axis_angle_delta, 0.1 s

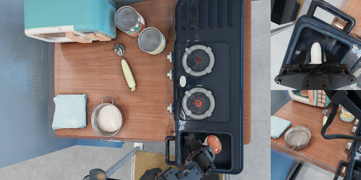R 189 -214 42, 2 -4 -100, 89 46 0, 33. Camera 360 -239 746, -3 28 -96, 4 -96 -28

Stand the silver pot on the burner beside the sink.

position: 0.0 -0.1 0.3; rotation: -0.64 0.31 0.70 0.6; gripper: 3.4
